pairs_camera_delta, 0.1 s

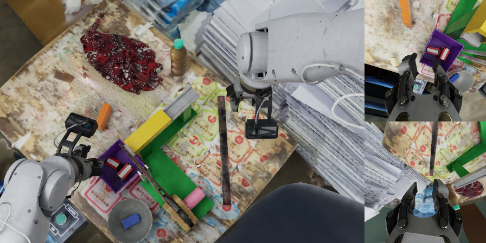R 153 -48 884, 0 33 95, -100 2 -1, 38. L -226 98 917, 19 -9 98, 94 29 -16, 36. Camera 998, 0 -32 -95

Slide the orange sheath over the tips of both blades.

R: position x=+4 y=-5 z=-5 rotation rx=+0.3 ry=+0.2 rz=+0.4 grip=+1 | L: position x=-5 y=-30 z=+19 rotation rx=+3.6 ry=-1.2 rz=-0.2 grip=+6
